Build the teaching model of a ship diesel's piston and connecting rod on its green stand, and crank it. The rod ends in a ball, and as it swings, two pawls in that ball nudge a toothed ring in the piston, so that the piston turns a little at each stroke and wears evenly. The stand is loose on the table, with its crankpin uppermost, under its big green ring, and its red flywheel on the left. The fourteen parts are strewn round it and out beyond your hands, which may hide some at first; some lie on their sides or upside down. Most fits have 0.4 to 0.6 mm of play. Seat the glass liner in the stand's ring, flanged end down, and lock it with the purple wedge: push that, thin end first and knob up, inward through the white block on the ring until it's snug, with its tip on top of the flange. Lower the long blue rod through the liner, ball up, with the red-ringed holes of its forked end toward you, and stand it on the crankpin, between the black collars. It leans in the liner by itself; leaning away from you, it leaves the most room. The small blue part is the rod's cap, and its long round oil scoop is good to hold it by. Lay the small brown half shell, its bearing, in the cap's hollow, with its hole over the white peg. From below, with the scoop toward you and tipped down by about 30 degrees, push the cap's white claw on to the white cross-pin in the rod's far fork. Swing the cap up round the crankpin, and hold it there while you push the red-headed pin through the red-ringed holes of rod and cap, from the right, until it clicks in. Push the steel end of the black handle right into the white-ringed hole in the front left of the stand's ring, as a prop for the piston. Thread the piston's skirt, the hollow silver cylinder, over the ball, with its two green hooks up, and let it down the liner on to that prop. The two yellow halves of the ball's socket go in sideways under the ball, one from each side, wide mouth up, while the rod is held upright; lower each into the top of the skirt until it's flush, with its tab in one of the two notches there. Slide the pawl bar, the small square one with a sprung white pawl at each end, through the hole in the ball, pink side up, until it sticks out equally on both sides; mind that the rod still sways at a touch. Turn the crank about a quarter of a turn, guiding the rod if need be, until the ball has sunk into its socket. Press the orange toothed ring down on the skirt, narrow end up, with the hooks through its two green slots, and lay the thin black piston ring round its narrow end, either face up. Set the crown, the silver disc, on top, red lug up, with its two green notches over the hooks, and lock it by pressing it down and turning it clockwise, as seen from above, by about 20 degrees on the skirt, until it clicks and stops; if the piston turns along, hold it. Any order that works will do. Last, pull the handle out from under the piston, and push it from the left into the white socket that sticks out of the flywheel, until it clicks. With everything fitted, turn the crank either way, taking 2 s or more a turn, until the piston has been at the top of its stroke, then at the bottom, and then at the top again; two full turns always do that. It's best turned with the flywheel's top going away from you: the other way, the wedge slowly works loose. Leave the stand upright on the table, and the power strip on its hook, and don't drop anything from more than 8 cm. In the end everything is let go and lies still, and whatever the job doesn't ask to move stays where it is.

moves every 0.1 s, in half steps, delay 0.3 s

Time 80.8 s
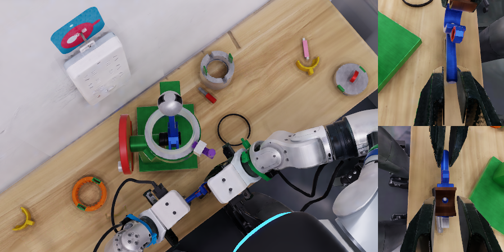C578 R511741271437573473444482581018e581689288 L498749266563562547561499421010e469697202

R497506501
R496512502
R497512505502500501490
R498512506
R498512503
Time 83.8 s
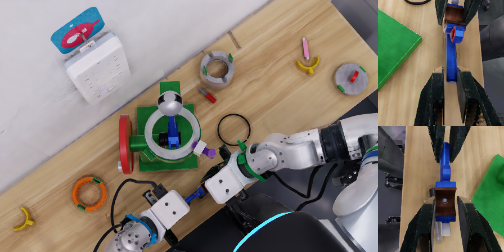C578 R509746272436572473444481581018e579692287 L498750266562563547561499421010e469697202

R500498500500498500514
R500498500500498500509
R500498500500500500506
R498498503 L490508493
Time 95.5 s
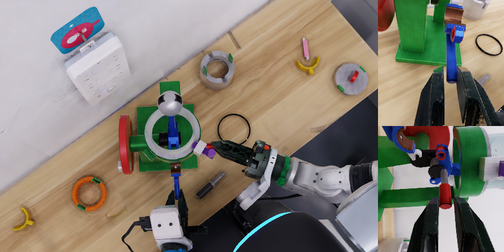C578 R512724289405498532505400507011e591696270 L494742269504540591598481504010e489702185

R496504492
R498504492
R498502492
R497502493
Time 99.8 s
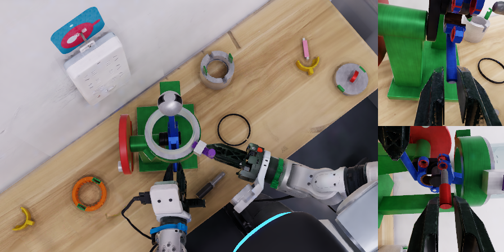C578 R509725288405498531504400506011e590697270 L493739282503532595598483502010e490708196

R494498498 L502486494477500499491
L503488492480500498491
L500488493478500497491
L499488494477502499491
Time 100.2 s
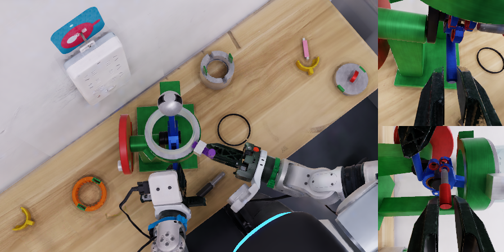C578 R507725288405500530502400507011e589698270 L493736280503551586598483506010e486708199

L500488493475502497491
L500486493475500497491
L502486494475500497491
L499494494484502499491
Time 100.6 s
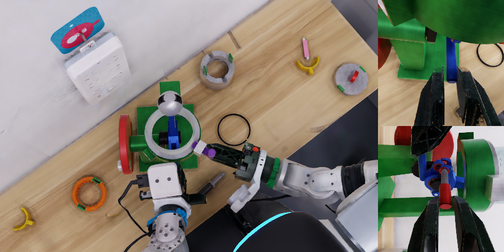C578 R507725287404500530502400507011e589698270 L493733280504561579598483508010e486709205

L499498494494502498491e489496509
L501500498e485496497
hold
hold
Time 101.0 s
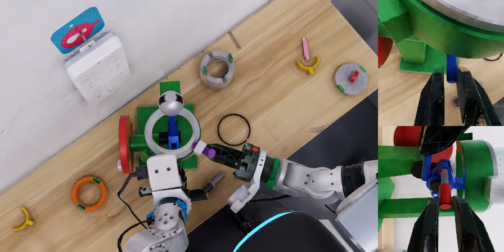C578 R507725287404500529502400507011e589698270 L493731279504569572598483511010e488710214

hold
hold
R501500503
R501500503503500499490
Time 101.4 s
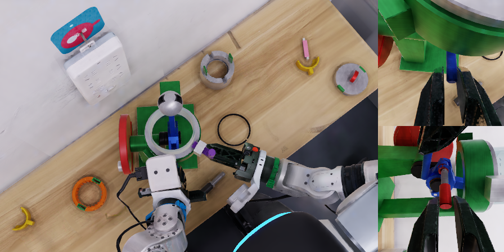C578 R507725287404500530502400507011e589698270 L493731279504569572598483511010e487710213

R496500502
R494500501
R492502502
R491502499
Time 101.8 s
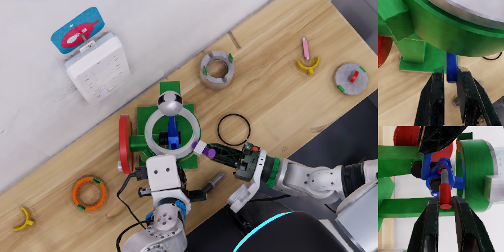C578 R507724287404500529502400507011e589698270 L493731279504569572598483511010e487710213

R488502499
R487500498
R485500497
R487500498
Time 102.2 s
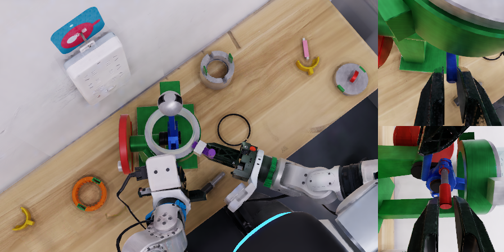C578 R506725288405501530502400507011e588698270 L493731279504569572598483511010e487710213

R491500499
R494500498
hold
hold
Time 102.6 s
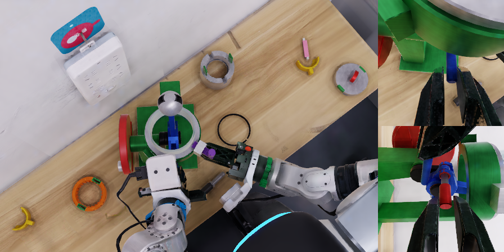C578 R504725288405501530502400507011e586699270 L493731279504569572598483511010e487710213

hold
R494498498
R489498498
R488498496
R485498497
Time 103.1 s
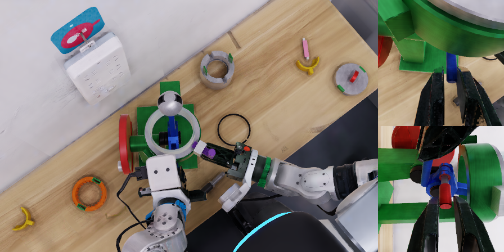C578 R503725288405501530502400507011e586700270 L493731279504569572598483511010e487710213

R485498497
R485498497
R491498496
R495498497
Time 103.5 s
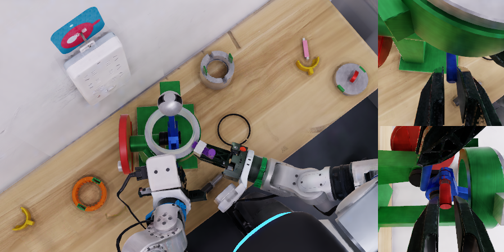C578 R501725288405501530501400507011e585701270 L493731279505569572598483510010e487710213

R497498498
R495498497
R495498497
R495498497
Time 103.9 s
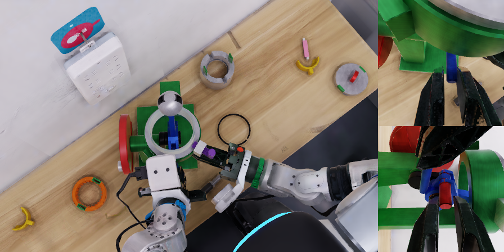C578 R500725288405501530501400506011e584701270 L493731279504569572598483511010e486710213

R497498498
R497498498
R497498498
R497498498
R497498498499498502514 L500500500499500502514
R497498498499498502512 L500500500499500502513e488496499
R497498498499498502508 L498500499499500502510e489496498
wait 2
L497502498
R528498498 L499504470
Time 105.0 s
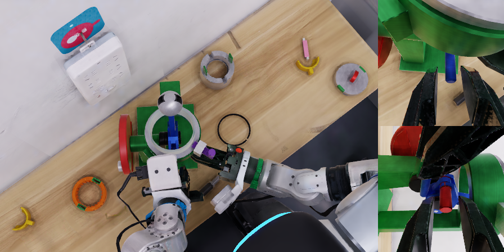C578 R500725287404501529501400507021e584701270 L493731279505570572598483510021e485709213

R558498494500502500500 L501504442501500498500
R570482507488502499500 L507508451507514500510
R566466521476500503500 L510510478515526503510e460470438
R548462526475498505500 L509512497515526503506e460472460
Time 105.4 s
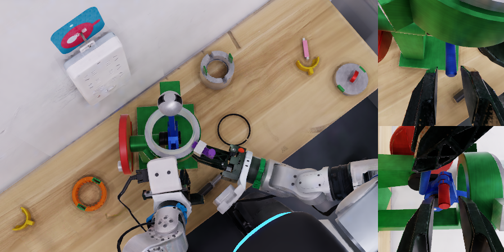C578 R502725287404500529502400506021e586700271 L493732276505571571598483511021e485709210

R546462529469498506500 L514518500515528503500
R545458533465498505500 L518520503514530500500
R543464532466498503500 L508524498512526504500
R539462532461498507500 L513524499513530502500
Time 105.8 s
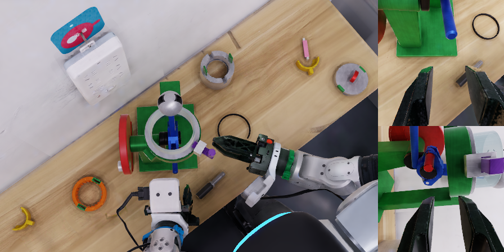C578 R513720290404502527503401516021e594690273 L495735270514567573598483496031e480705199

R542462534457498506500 L515530496515536503500
R544466535452498506540 L515536496515540506500
R539472534451498508540 L515534496518542505500
R531478529451498508534 L515534496518544505500
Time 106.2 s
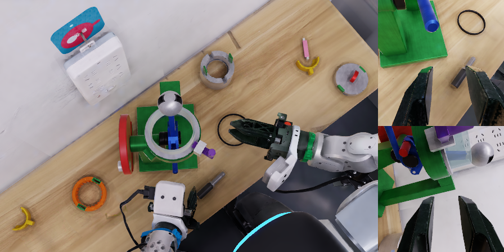C578 R521713295403504524505406535021e598678277 L498739271528561574596483478031e476702196

R527484528452498506515 L513536492518544505500
R523488526455498505506 L513538492517544507500
R525492524453498504500 L516538491515544506500
R526494523454498503500 L516538491515544506500
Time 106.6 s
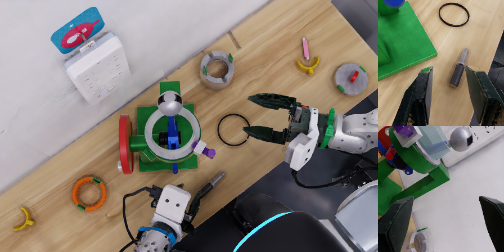C578 R527707299402505519507420560066e598668280 L500745271545554571588488453031e474700197

R525492524454498503500 L514540487515544506500
R525492524456498504500 L505528489509528504500
R525490524455498505500 L500516490505512503500
R526492525455498505500 L496504495
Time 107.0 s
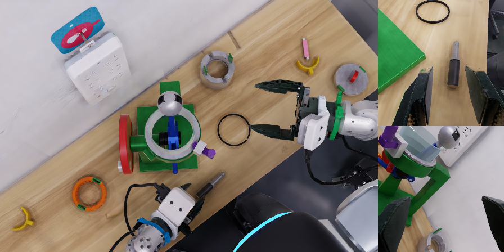C578 R529705302401506514508440580070e597667282 L504751271561549562573496431031e474702201

R526492525456498504500
R526492525459500503500
R525494524463500501500
R521494522470500501500
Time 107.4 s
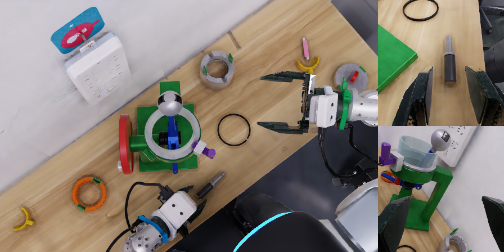C578 R532703304400505508506465593070e596667283 L505754270566548558566499425031e475703204

R518494520473500501500
R518496520471500500500
R518494520470498501500
R514498515481500499500
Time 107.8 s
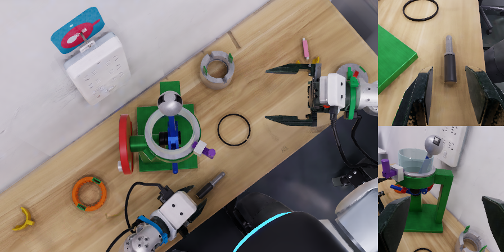C578 R534702306400503505504484599070e596667283 L505754270566548558566499425031e475703204

R509498511493502500500
R507498507
R507500507
R505500506
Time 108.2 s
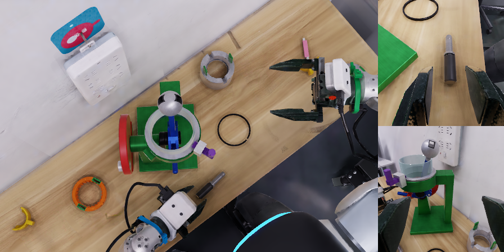C578 R536701308400502504504502600070e596666284 L504754269566548558566499425031e475703204

R505500506
R507502505
R507502505
R505502503
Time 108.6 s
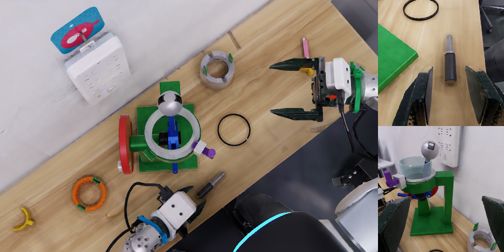C578 R536701308400501504504502600070e596666284 L504754269566548558566500425031e475703204

hold
hold
hold
hold
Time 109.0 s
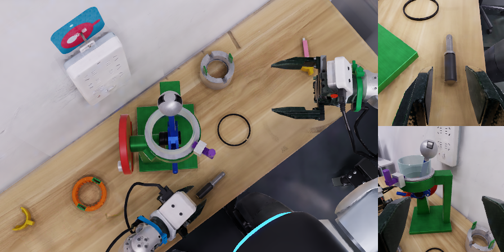C578 R537701308400502504504501600070e596666283 L504754269566548558566500425031e475703204

L508516506
L514532512500498500500
L517540514
L515540513
L515532510
L511528505
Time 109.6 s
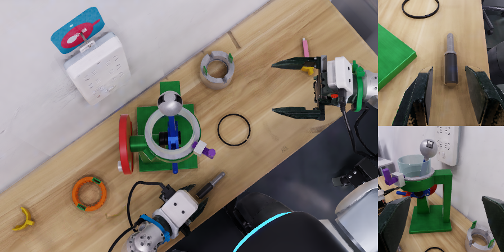C578 R537701308400502504504501600070e596666283 L506757271566547559567499426031e477705206

L508514503
L506506502
L504500501500500500475
L504500501500500500475
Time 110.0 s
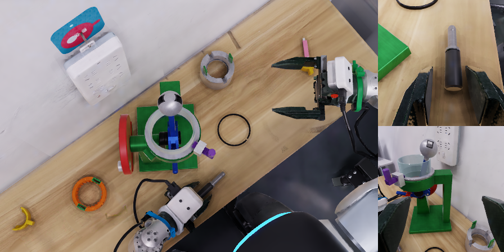C578 R537701308400502504504501600070e596666283 L507762272565548559567499426031e480707210

L506500502500500500487
L504500501500502500491
L504500501498502499491
L504500501498502499491
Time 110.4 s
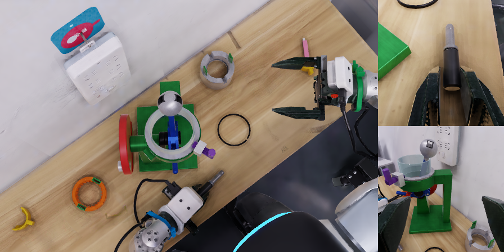C578 R537701308400502504504501600070e596666283 L507763273565548559568500426016e480707211

L502480501
L502460501
L502442501
L507434507
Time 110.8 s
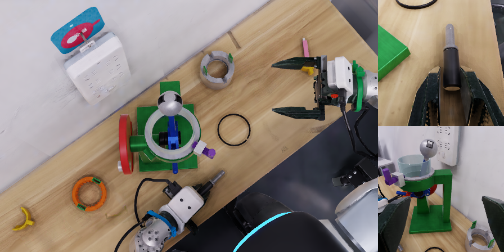C578 R537701308400502504504501600070e596666283 L508763273565548559567500426016e480707211

L504454508
L504474508
L499490504
L497492505
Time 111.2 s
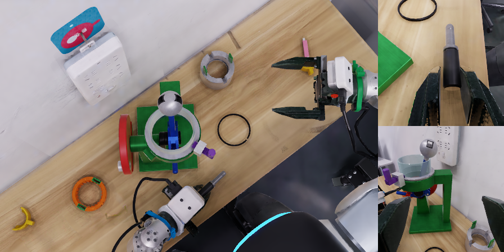C578 R537701308400502504504501600070e596666283 L508755272565549557566499425016e476704206

L497492505
L497494505
L498496503
L498498503
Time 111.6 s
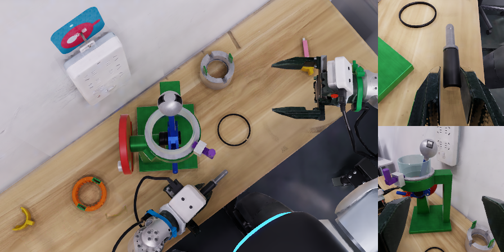C578 R537701308400502504504501600070e596666283 L508753272566549557566499425016e476704206

L499498502
hold
hold
hold
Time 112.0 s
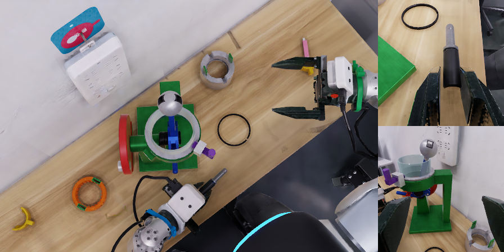C578 R537701308400502504504501600070e596666283 L508753273565548558567499426016e476704205

L472488491505500503490
L446478482510500507490
L431468477510500510490
L435456485516502509490
L431454487515502510490
L434452491518502510490
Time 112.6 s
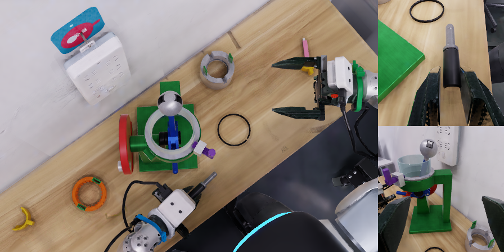C578 R537701308400502504504501600070e596666283 L501751270563549560567503426016e473701203

L423438495521502515490
L412426500526502518490
L406414510530500523490
L410404521535502524490
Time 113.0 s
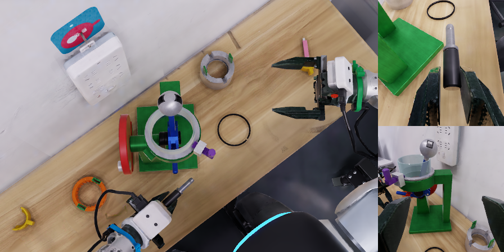C578 R537701308400502504504501600070e596666283 L489744267561548563565514426016e468695198

L419404529535500527490
L425404535534500528490
L455436530522498518490
L481466521512498508490
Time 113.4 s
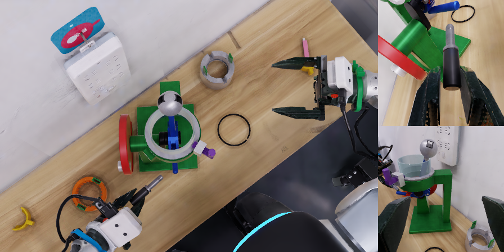C578 R537701308400502504504501600070e596666283 L476731268557546568561532428016e464689196

L499488516
L502490518
L503492517
L500496510
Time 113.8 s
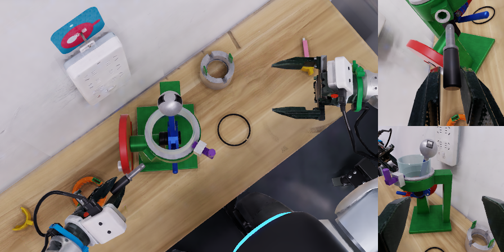C578 R537701308400502504504501600070e596666283 L469720273553542574556548433016e462685197

L497496508
L494496505
L494496505
L494494505
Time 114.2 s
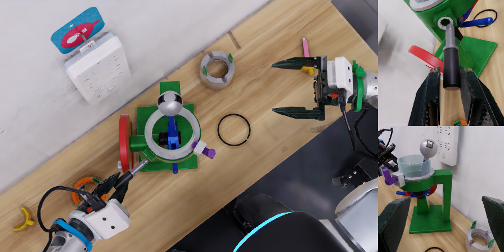C578 R537701308400502504504501600070e596666283 L470719274553541574556548433016e462685198

L492494504
L493496503
L493496503
L496498502
hold
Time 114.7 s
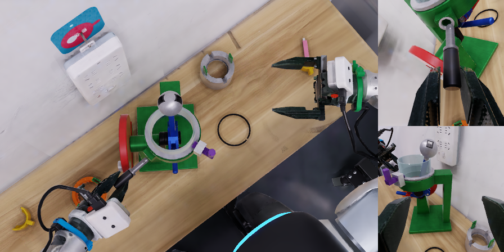C578 R537701308400502504504501600070e596666283 L470719275553541574557548433016e462685198

hold
hold
hold
L502498501
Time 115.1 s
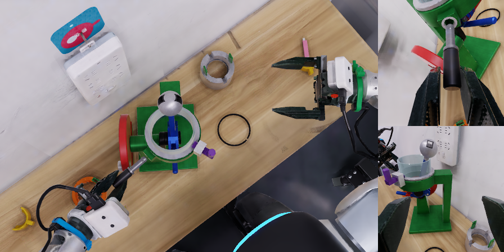C578 R537701308400502504504501600070e596666283 L469719275552541575557549434016e462685198

L504496501
L504496501
hold
L502500501
L505498503
L508498506
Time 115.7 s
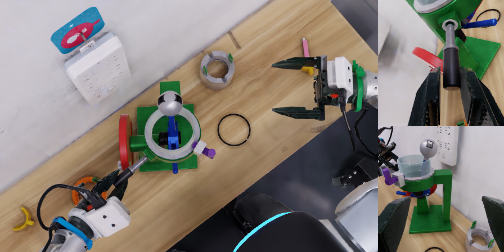C578 R537701308400502504504501600070e596666283 L470718275552541575556549434016e462685198

L510498507
L510502507
L510502510
L510502507
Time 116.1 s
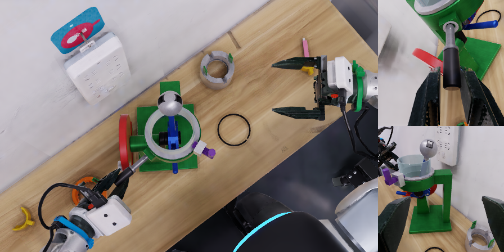C578 R537701308400502504504501600070e596666283 L470718276552541575557549434016e462685198

L505502503
hold
hold
hold
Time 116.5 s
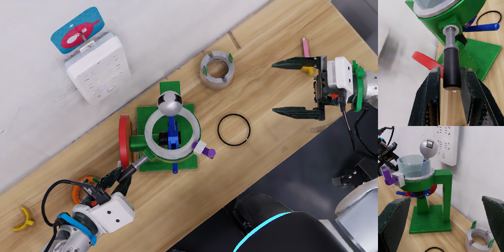C578 R537701308400502504504501600070e596666283 L471718277552541575557549434016e462686198

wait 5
L507500505
L510498510
L514498512
L515498510
L515498510
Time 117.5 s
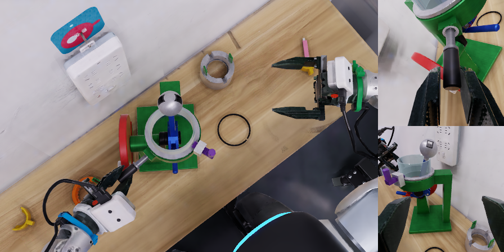C578 R537701308400502504504501600070e596666283 L472718278552541575557549434016e462686199

L514498512
L512498508
L512498508
L512498508499500502490
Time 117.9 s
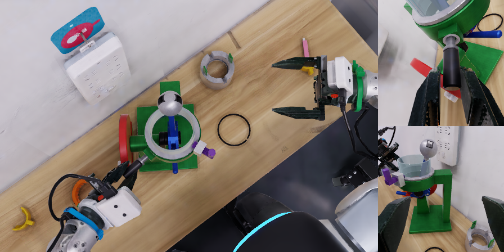C578 R537701308400502504504501600070e596666283 L474718279552541575557549434016e462686200

L510498507
L507498505
hold
hold
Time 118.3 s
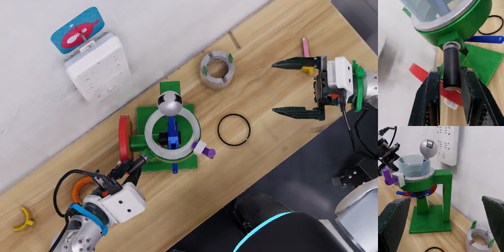C578 R537701308400502504504501600070e596666283 L476718281552542575557549434016e462687200

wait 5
R489516512497514493509
R480532522494526488509
R474546523490532486505 L502498501503500499515
R471548524489534485500 L502498501503500499515
